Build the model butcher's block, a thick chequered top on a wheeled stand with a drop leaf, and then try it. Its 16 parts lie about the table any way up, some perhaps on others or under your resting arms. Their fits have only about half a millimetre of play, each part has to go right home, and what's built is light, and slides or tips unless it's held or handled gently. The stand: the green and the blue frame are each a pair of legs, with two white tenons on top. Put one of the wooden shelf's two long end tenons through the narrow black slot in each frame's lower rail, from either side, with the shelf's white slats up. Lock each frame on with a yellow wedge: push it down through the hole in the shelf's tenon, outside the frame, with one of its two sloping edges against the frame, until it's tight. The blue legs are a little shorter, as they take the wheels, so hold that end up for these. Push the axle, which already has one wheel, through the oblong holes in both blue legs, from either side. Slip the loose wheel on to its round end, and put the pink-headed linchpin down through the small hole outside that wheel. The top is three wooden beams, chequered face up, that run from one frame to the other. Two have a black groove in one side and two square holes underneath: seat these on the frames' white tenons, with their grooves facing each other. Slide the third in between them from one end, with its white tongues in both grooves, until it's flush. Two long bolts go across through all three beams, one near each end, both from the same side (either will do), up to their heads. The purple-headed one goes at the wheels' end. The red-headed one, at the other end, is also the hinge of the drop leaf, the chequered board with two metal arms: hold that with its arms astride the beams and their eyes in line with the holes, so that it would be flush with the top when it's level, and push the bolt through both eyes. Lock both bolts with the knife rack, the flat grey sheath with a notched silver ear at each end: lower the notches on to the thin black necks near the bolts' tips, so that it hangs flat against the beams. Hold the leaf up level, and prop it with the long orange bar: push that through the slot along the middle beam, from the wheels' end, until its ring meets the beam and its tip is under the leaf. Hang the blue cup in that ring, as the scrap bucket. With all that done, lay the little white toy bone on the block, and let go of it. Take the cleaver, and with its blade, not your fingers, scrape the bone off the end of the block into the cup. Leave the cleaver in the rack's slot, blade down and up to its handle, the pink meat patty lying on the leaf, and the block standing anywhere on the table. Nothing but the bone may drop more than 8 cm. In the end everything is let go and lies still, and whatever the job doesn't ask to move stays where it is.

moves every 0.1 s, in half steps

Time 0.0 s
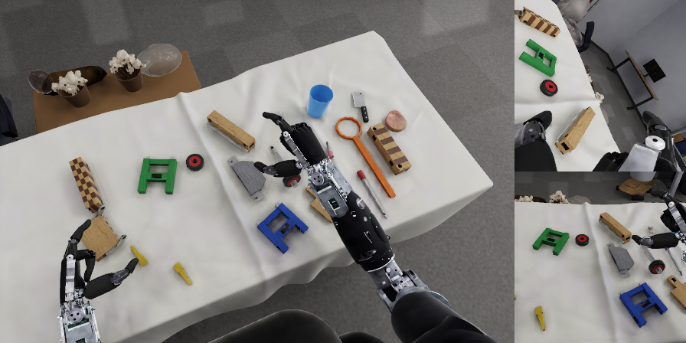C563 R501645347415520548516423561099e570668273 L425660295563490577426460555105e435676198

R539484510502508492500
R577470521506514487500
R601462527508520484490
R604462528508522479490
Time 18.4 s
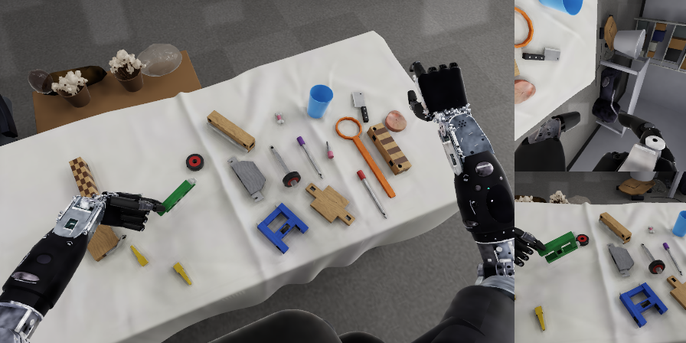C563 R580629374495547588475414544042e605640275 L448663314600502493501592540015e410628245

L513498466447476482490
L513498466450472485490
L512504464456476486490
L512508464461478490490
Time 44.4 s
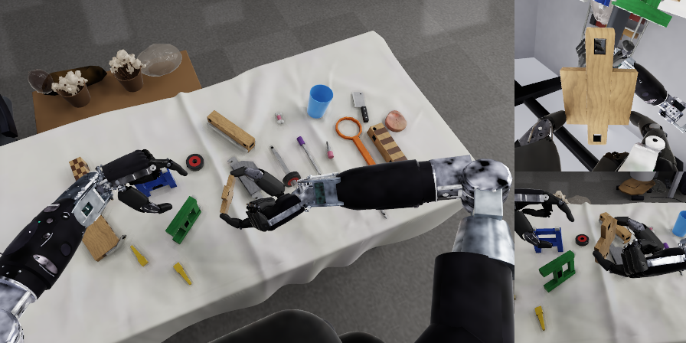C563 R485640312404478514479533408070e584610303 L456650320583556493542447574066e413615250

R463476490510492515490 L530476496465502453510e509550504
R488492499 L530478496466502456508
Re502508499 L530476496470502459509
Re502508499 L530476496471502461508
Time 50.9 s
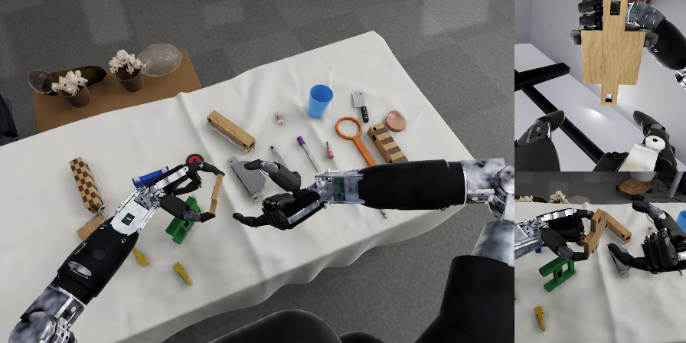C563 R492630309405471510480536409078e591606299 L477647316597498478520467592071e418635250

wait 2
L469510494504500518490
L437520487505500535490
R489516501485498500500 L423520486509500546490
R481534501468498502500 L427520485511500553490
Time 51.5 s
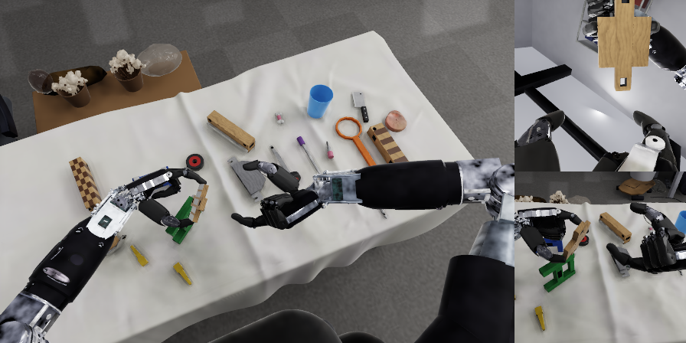C563 R492630310405471511480532407078e591606299 L467651313595520477528469591071e413630247

R477544502456500503494 L427518485513500559490
R477544502448500503494 L427518485512500563490
R477544502443500504492e484564504 L427516487514498564490
R479544503439500504493e486572498 L427518487516498566490e475460471
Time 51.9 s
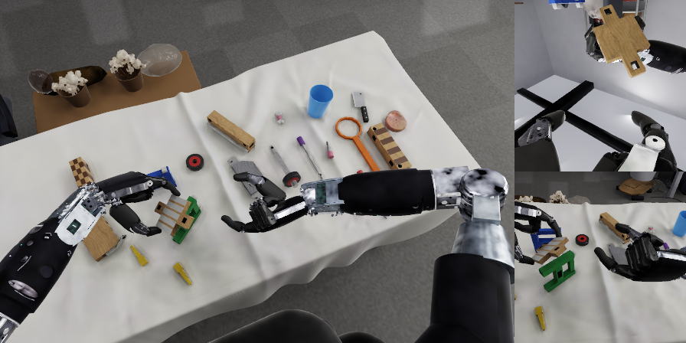C563 R486640310406475522480489403074e586618302 L449657310571569483542479588071e406618241

R479544503432500505490 L427516485514500566490e477466471
R477542502431500504493 L430516483513500561490
R477542502431500504491 L430518483511500559490
R477542502430500506493 L430518483510500554490
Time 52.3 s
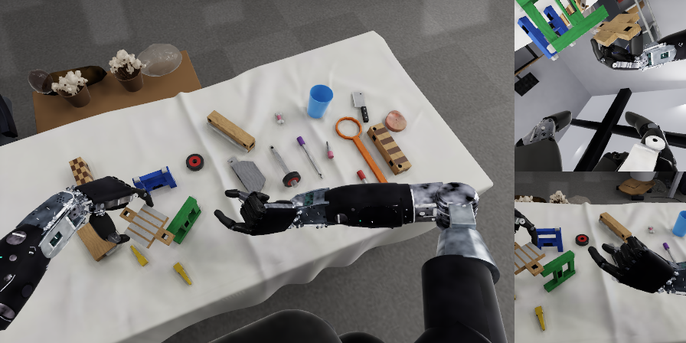C563 R482648311407486533481440422059e582630301 L434661306532594490549493587071e402612236

R477542500430500506490e485572477 L431518486511500546490
R477542500431500504493e485574471 L431520486508500539490
R479544503432500505492 L461510492505500520490
R479542503436500506494 L490500497
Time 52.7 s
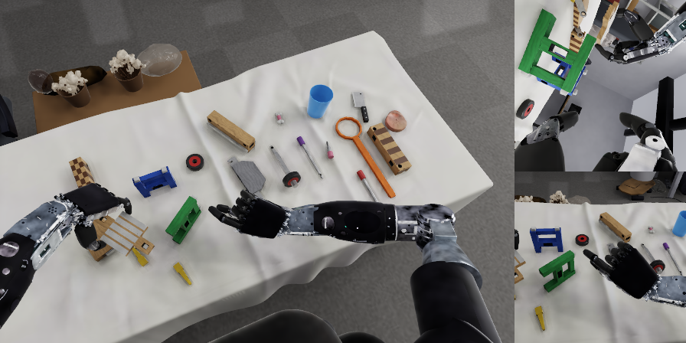C563 R477657311407501536484409462045e578643296 L423665304510599494549500587071e400609233

R477542502443500505492
R477540500447500505495
R472538503456500503495e473552468
R469536506465500501500e467550468
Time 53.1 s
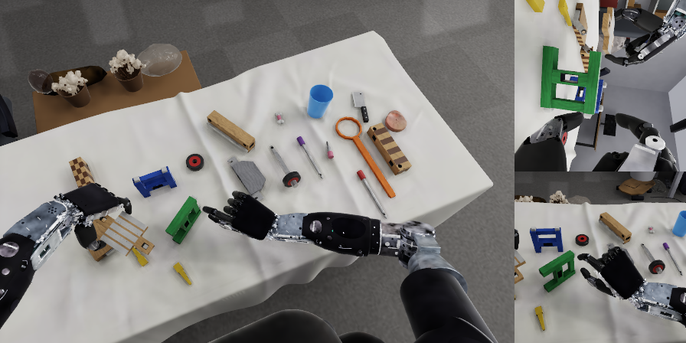C563 R472665312406511533487401497035e573652291 L423664304510599495549500587071e400609232

R467524508479502501500
R464510511494502500500
R478502506
R493500502
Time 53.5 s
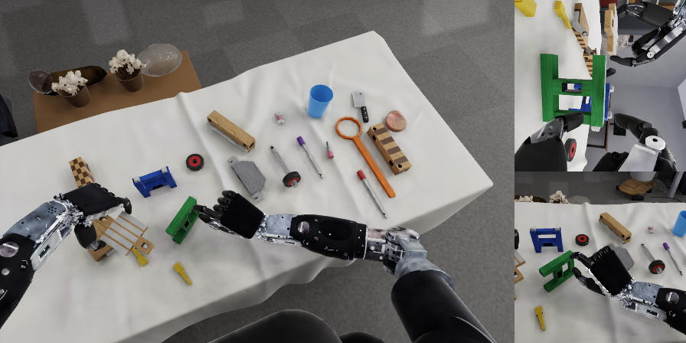C563 R467667313407513533487401503034e567656290 L423664304510599495549500587071e400609232

hold
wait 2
R486502505
R477502508
R476500506
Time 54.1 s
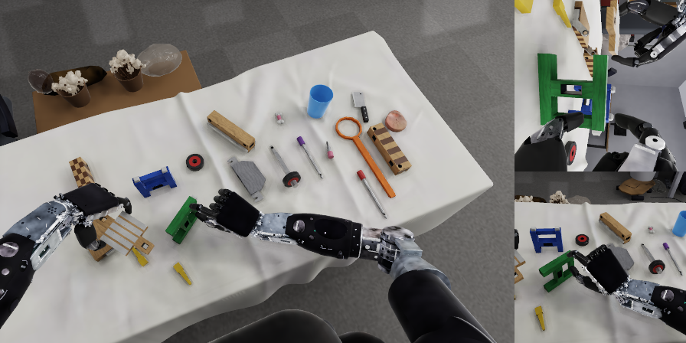C563 R464668315407513533487401503034e565656290 L423664304510599495549500587071e400609232

R482502506
R487502503e486512490
R489500503e487514486
R491504502
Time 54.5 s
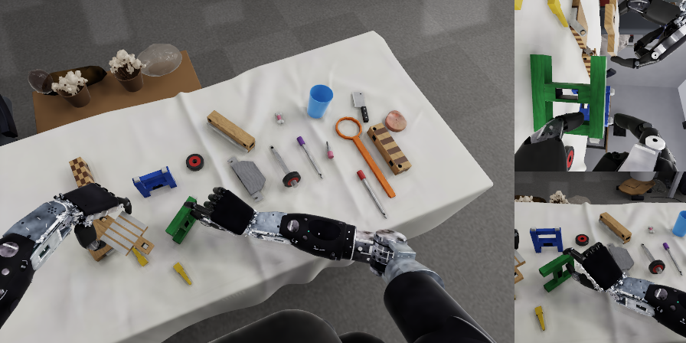C563 R461668316407513533487401503034e562658289 L423664304510599495549500587071e400609232

R491504502
R489502501
R491500502502498501493
R494500500502498501493
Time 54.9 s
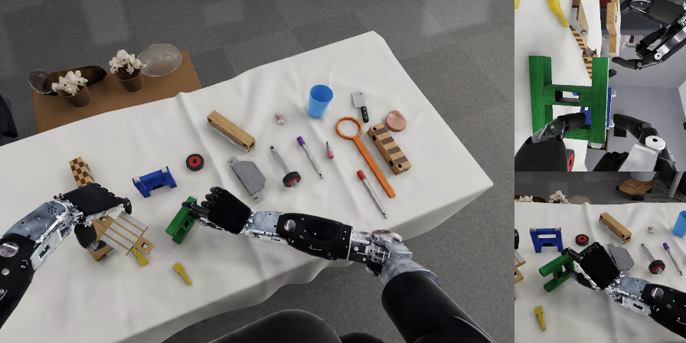C563 R460668316406513533487401503030e560658289 L423664304510599495549500587071e400609232

R496500501500500500491e493510488
R496500501500500500494e493512486
R498504499500500500481
R498502499500500500483
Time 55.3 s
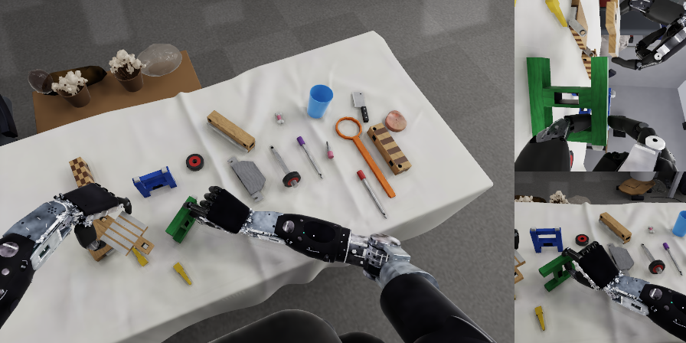C563 R459668316406512533488401503015e559659288 L423664304510599495549500587071e400609232

R500502500500500500489
R500502500500500500489
R500502500500500500489
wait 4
R501486498
R501472496
R504450493
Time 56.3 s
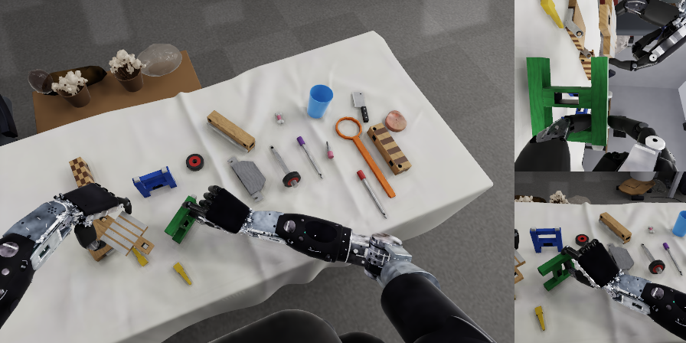C563 R459665315406513533487401503015e560659288 L423664304510599495549500587071e400609232

R505438489
R502458492
R501484498
R500496500
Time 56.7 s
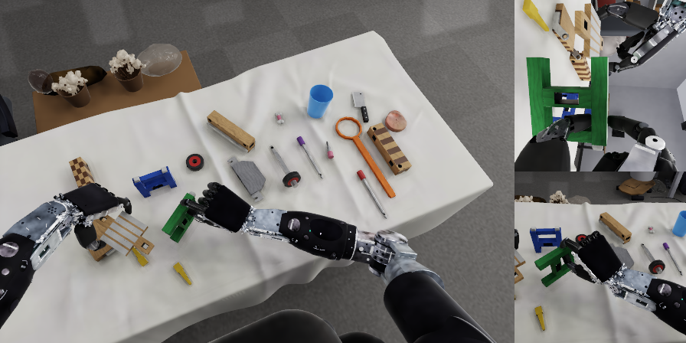C563 R460659314406513533487401502015e562658289 L423664304510599495549500587071e400609232

R500496500
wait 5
R503486490517500492490
R505472481531502483490
R508474471544502476490
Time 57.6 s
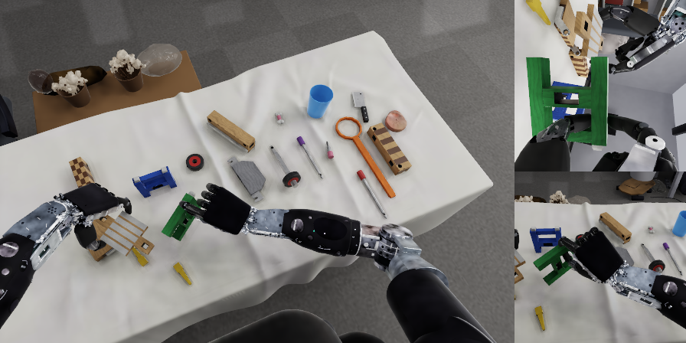C563 R460655312408515537479403487015e564654292 L423664304510599495550500587071e400609232

R510484463550500474490
R511494459557500472490
R511500459560502468490
R511504459563502467490
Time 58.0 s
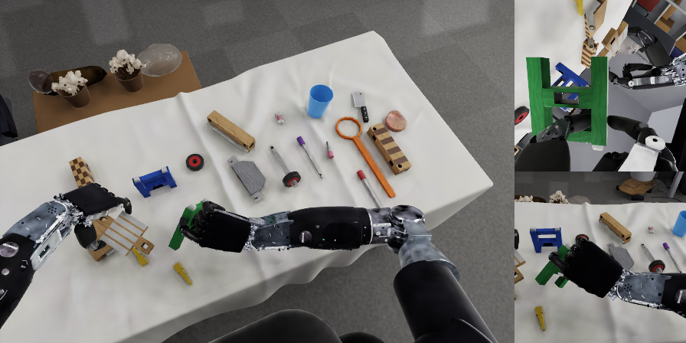C563 R462654305412518545460420455015e567647298 L423664304510599495550500587071e400609232

R511506459564500467490
R510510461563500467490
R508514463562502469490
R507522467557500472490
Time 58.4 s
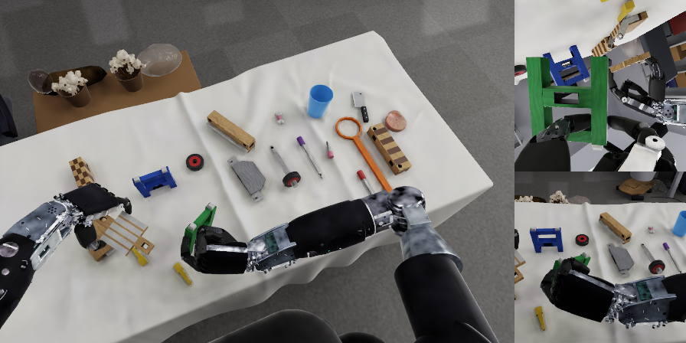C563 R465657297419515556443467425015e565637303 L423664304510599495550500587071e400609232

R506530470551500472490
R504534478544500476490
R501538482536500481490
R500540492520500489490
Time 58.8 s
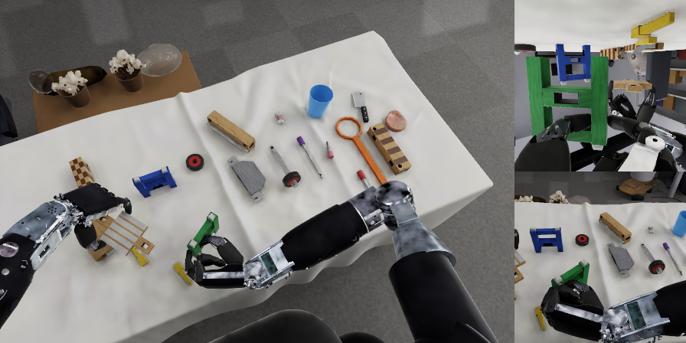C563 R466664293421510561439499421015e560635305 L423664304510599495550500587071e400609232

R499538496
R501524498
R501510498
hold
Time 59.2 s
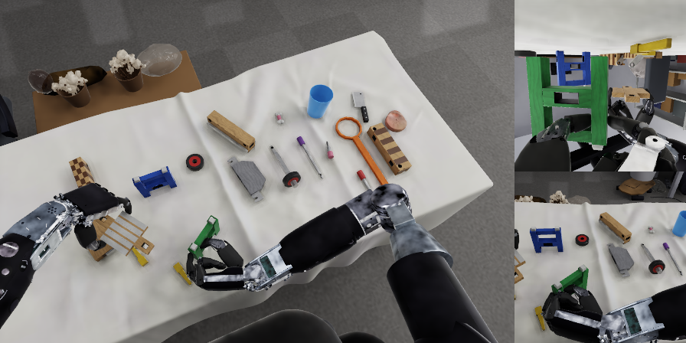C563 R466668293421510560439501421015e559636304 L423664304510599495550500587071e400609232

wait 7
R498506499
R498510499
R500512500501500502490
R500508500
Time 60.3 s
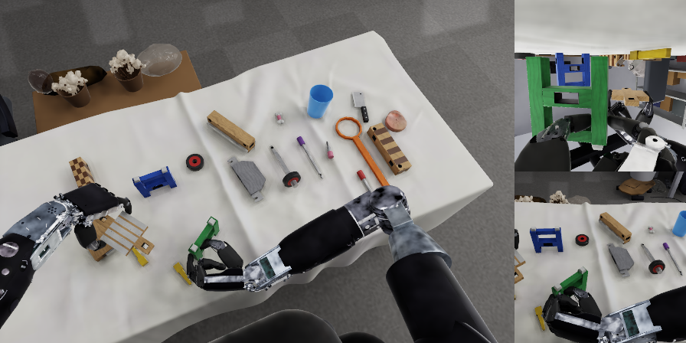C563 R465669293421509560439501420015e559637304 L423664304510599495550500587071e400609232

R500508500
R500508500
R500508500
R500504500
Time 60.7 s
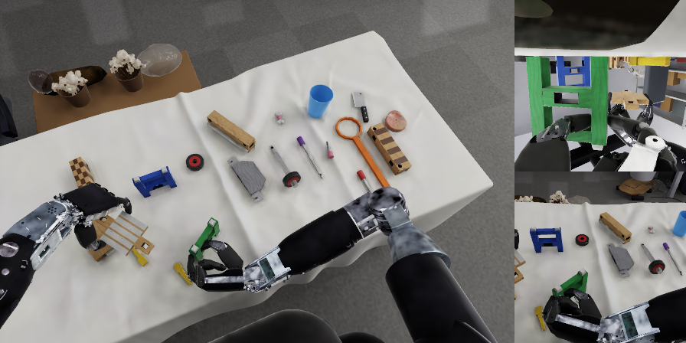C563 R465671293421509560439501420015e559638303 L423664304510599495550500587071e401609233

hold
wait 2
L532514519
L562528539
L578536548
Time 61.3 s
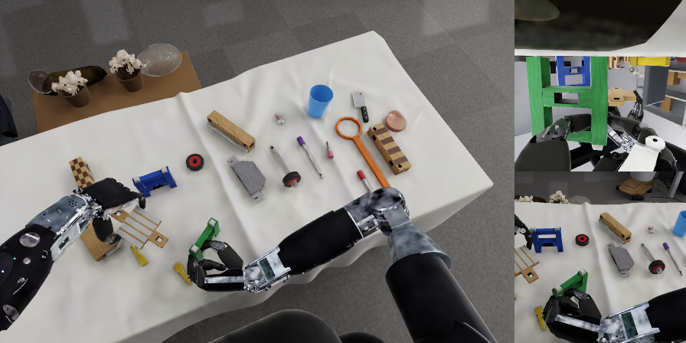C563 R465671293421509560439501420015e559638303 L431668309510599495549499587071e404611238

L576536547498500501490
L565530528
L553524510
L538520496
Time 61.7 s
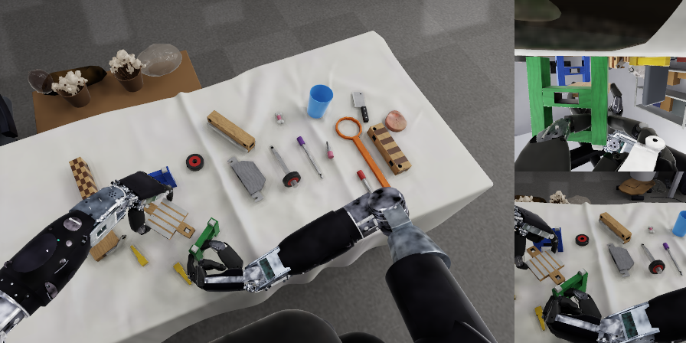C563 R465671293421509560439501420015e559638303 L443673314509599495549500587071e410615246

L532516488
L515510490
L505504495
hold
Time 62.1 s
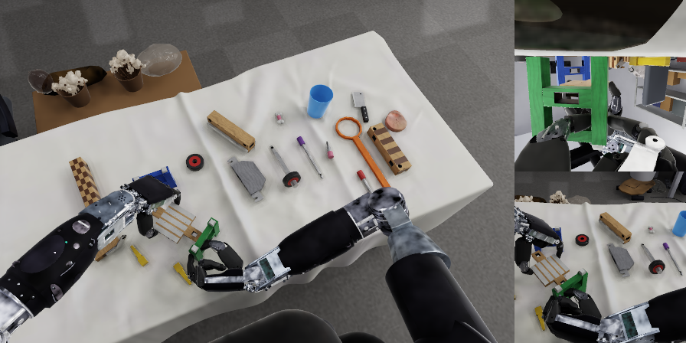C563 R465671293421509560439501420015e559638303 L446674313509599494550500587071e410615247

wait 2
L503506497
L505506495499498498490
L505504497
hold
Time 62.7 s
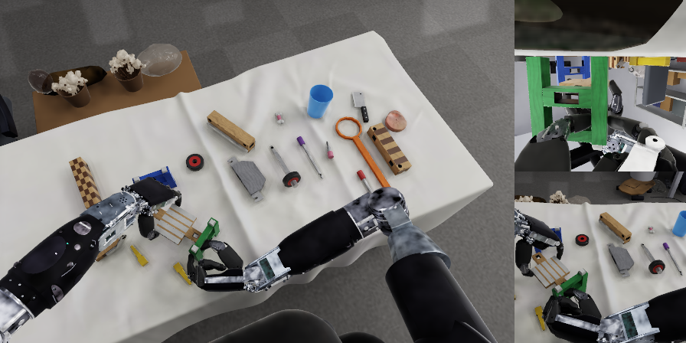C563 R465671293421509560439501420015e559638303 L447675312510599494549501587071e410616247

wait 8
L504500499495500503490
L507500498493500504490
L509498496493500504490
L507500496493500502490
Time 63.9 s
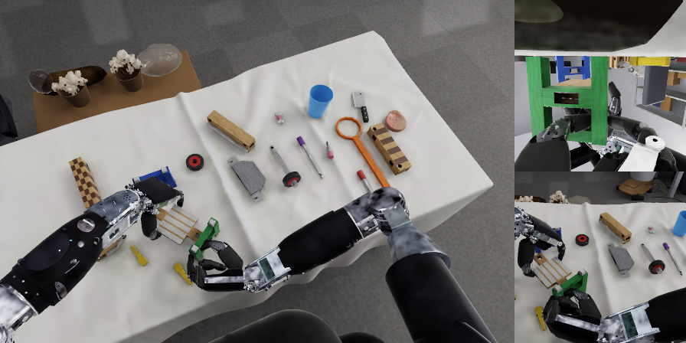C563 R465671293421509560439501420015e559638303 L448675312509599490548505588071e411616248

L505500497502502499490
L505502497509502496490
L505502495512502493490
L505502495510502492490
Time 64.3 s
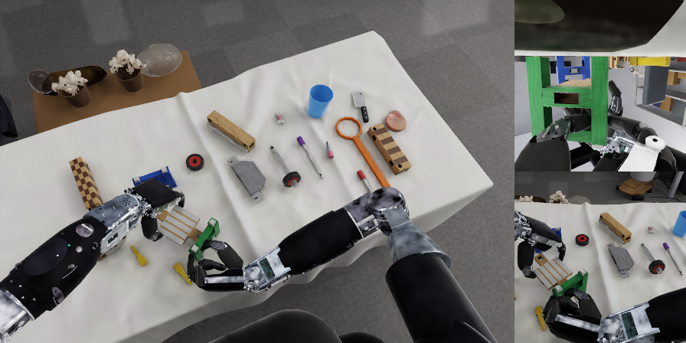C563 R465671293421509560439500421015e559638303 L449675312512599496549498587071e410616246

L505500495500500500490
L503500497492500506490
L502500499493500504490
hold
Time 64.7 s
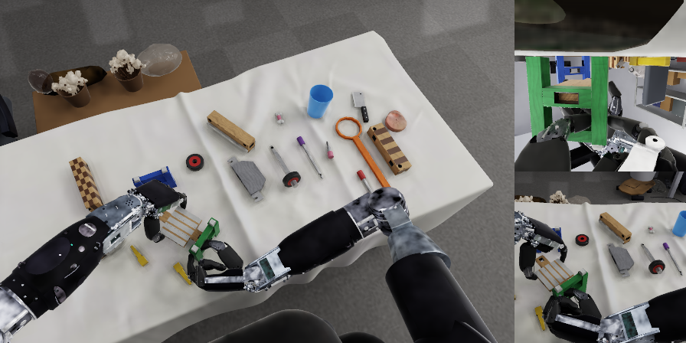C563 R465671293421509560439500420015e559638303 L450675311511599493549501587071e410616247

hold
hold
L503500497
L508500494
L510500494
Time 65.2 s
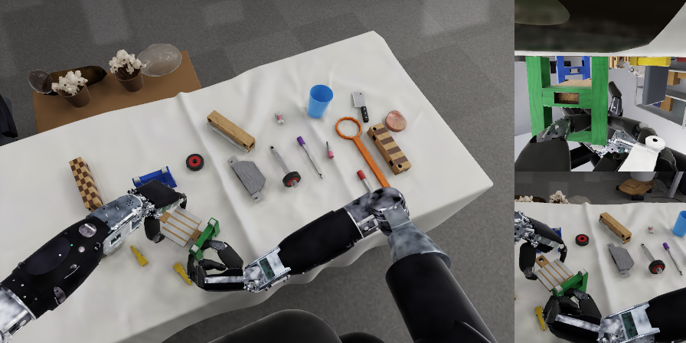C563 R465671293421509560439501421015e559638303 L450675311510599493548502588071e410616247

L514500493
L517502492
L519502491
L521502489
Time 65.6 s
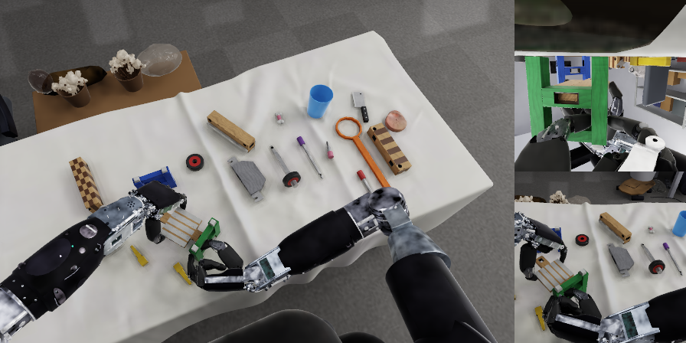C563 R465671293421509561439500421015e559638303 L450675311509599494546502589071e410616247

L523502490
L524502488499506496490
L526502488499506496490
L528502487497504495490
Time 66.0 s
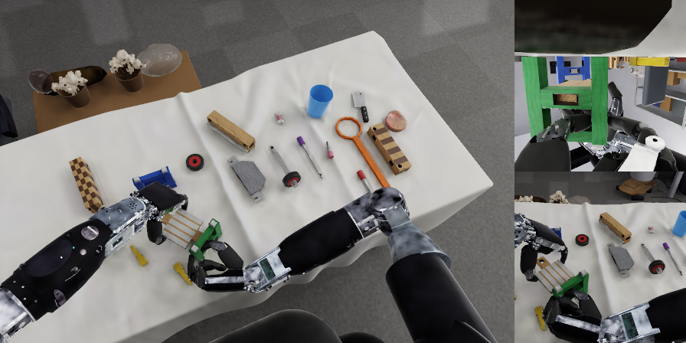C563 R466671292421509560439500420015e559638303 L451675310508599494546501589071e410616246

L526502488497504495490
L528502487497506495490
L531502485497506495490
L533502484497506495490
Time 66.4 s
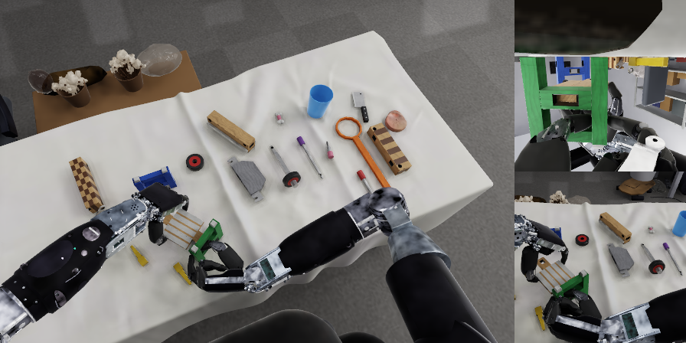C563 R466671292421509560440500420015e559638303 L451675310508600495545501589071e410615246

L536502483497508495490
L533502484495508495490
L533502486495508495490
L533502486496508493490
L531502485496508493490
L531502485495508495490
L531502485495508495490
L531502485496508493490
L531502485496508493490
L531502485495508495490
L531502485495508495490
L531502485496508493490
L531502485496508493490
L531502485496508493490
L531502485496508493490
L525504490494508492490
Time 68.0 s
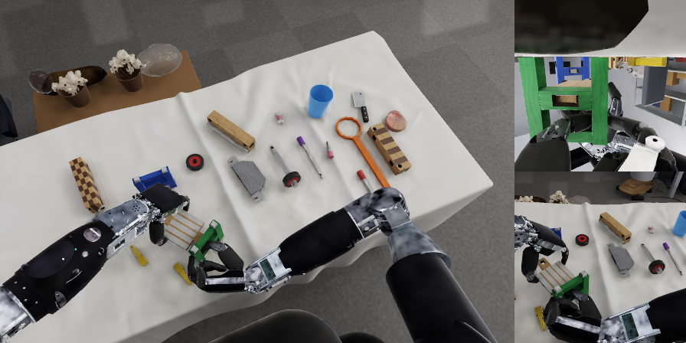C563 R466671292421509560440500420015e559638303 L452675309507600495545501589071e410615246

L520506493492510490490
R499500504 L517506498492510490490
R499500504 L510506501492510490490
R498500506 L505506503494508490490
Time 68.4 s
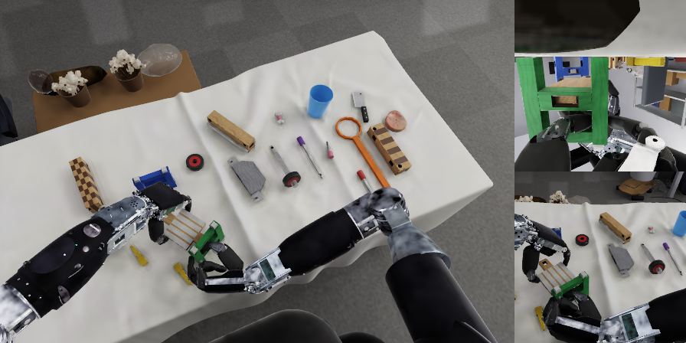C563 R466671292420509560440500420015e559638303 L452676310513599490550502586071e411617247

R498500506 L501506504496506493490
R500500506 L499504502497504495490
R501500504
R501500504 L498500501
